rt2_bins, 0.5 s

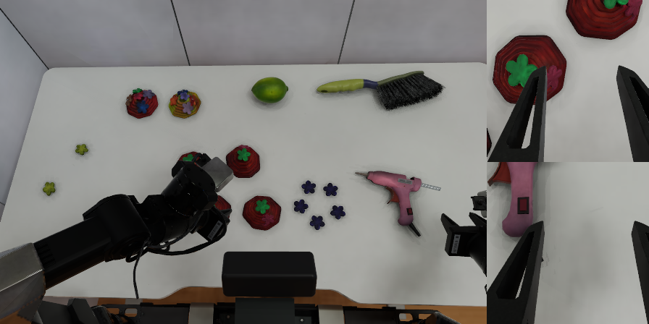R 205 -363 115, 74 2 -67, 3 -100 0, 49. L 217 85 154, 43 -39 -81, -67 -74 0, 40. Camera -13 -1 846, 42 6 -91, 2 -100 -5

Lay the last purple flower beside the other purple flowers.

1 128 128 128 128 128 128 123 128 128 128 128 128 128 150
